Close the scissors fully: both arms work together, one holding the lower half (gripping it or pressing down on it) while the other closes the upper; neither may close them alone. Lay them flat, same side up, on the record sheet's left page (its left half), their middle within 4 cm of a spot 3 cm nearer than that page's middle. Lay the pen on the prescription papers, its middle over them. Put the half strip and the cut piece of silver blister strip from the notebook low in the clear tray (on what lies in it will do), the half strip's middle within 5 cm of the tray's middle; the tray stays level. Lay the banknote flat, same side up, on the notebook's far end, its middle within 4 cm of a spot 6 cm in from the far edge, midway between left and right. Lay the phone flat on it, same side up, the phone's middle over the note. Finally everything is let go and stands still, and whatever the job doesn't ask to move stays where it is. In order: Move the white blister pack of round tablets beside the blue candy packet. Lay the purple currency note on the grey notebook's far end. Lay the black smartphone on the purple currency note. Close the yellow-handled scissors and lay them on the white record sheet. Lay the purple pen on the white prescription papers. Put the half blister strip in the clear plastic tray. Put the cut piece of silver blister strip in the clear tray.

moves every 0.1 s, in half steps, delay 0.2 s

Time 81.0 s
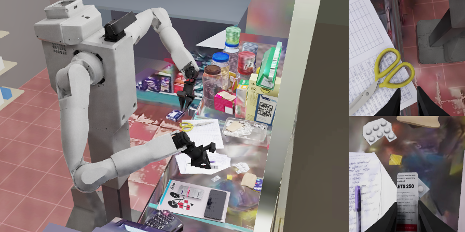C534 R548802596563577506494513401024e417771543 L518793700478587456410500545019e479701810 E500559

R550482553500492496500
R545492564499490498500
R539498570500488500500e564486519
R541498570500488500500e564480515
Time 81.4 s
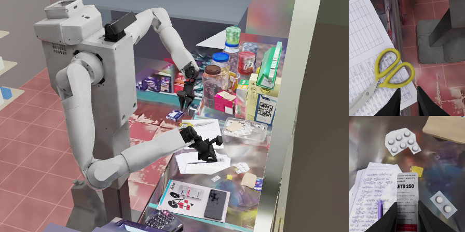C534 R557799606564576510500513401024e429769546 L518793700478587456410500545019e479701810 E500559

R546488561501490497500
R553482550500492496500
R545494562499490498500
R539500570500488500500e564476524
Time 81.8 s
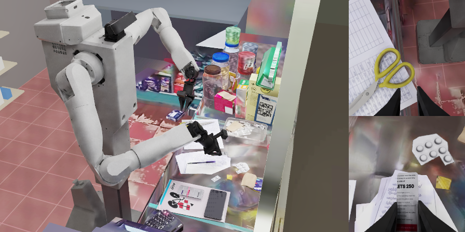C534 R564800617563577515507513401024e439768550 L518793701478587456410500545019e479701810 E500559

R539500570500488500500e565470521
R546490561499490498500
R553482552498492496500
R545492562499490498500
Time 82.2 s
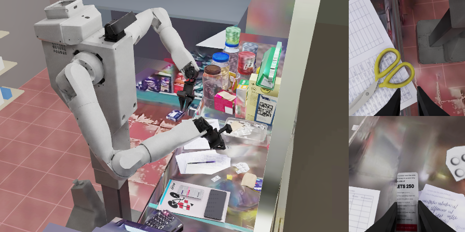C534 R572801631560577520516513402024e451765556 L518793701478587456410500545019e479701810 E500559

R538500571500488500500e559472534
R538504571500488500500e559466534
R545496562500490500500
R551486557501492497500
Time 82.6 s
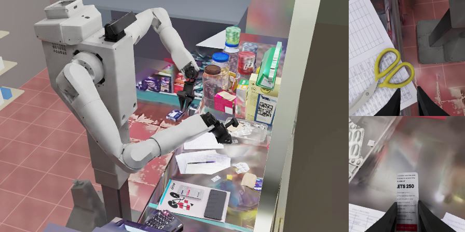C534 R578803644558578525524513404024e461761563 L518793701478587456410500545019e479701810 E500559

R546494565501490497500
R539502568499488498500e551468546
R536506567498488501500e552464548
R543498563499490498500
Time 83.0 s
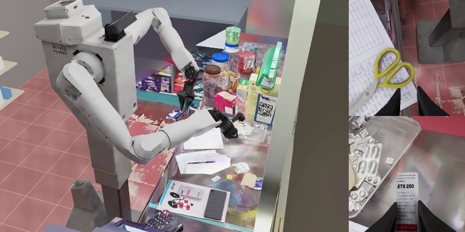C534 R588802655557577529530513406024e471756572 L518793701478587456410500545019e479701810 E500559

R549488562501492497500
R544494566499490498500
R539502568497488499500
R539500568499488498500
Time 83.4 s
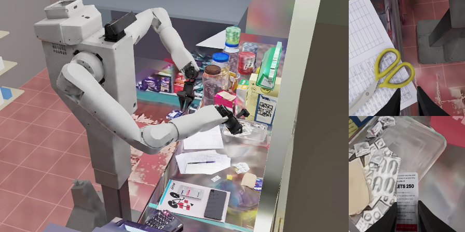C534 R595802665555577533536514408024e479752581 L518793700478587456410500545019e479701810 E500559

R540500566499490498500
R543498563499490498500e539458575
R525494541499494498500e528466547
R524494538499494498500
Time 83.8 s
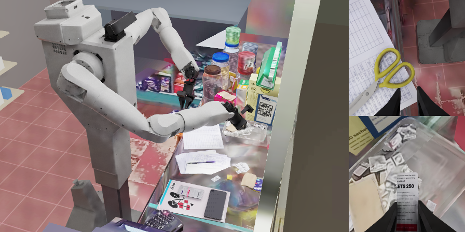C534 R603804679552577537544514411024e487746595 L518793700478587456410500545019e479701810 E500559

R528500536499494498500
R529512529497496499500
R514512529
R504518516
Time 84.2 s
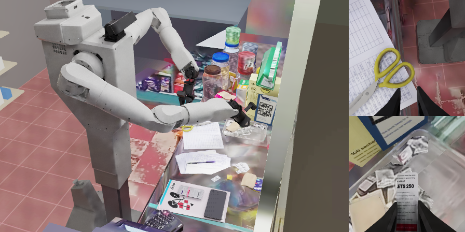C534 R608805684550577539546514412024e490742604 L518793701478587455410500544019e479701810 E500559

R500522506
R502520499
R500522496
R500514500
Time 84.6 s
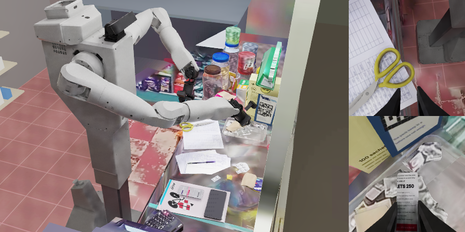C534 R608807688550577540548514413024e491741610 L518793701478587455410500544019e479701810 E500559

R501512502
R498512505
R498514505
R497512503499498498516
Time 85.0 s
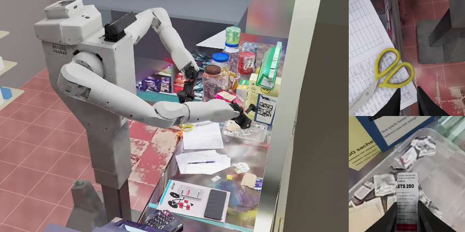C534 R609810687551577540547514413024e491742611 L518793701478587455410500544019e479701810 E500559

R498506501497500499516
R499502503499500498510
R501500502
hold
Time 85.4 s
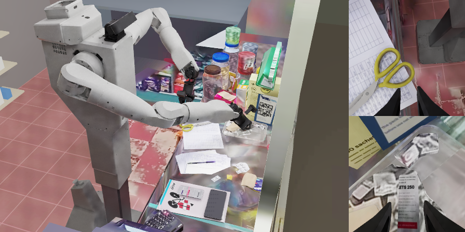C534 R609811687551577539548513413039e490743612 L518793701478587455410500544019e479701810 E500559

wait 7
R498482496
R496468495
R481464475500504500512
R471464449500508500512
